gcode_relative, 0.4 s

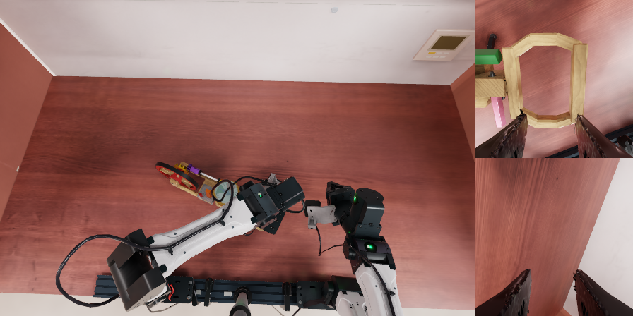R 279 -239 142, 75 11 -65, 62 24 75, 37. L 199 -43 144, 13 -10 -99, -44 -90 4, 40. Camera 47 17 934, 38 2 -93, 4 -100 -1

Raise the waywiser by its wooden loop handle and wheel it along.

T1 G91 G1 X-0.4 Y0.5 Z-0.8 A0.2 B0.1 C0.1 S37.9
T2 G91 G1 X-3.7 Y-12.9 Z-6.2 A-1.4 B-1.2 C0.0 S39.9
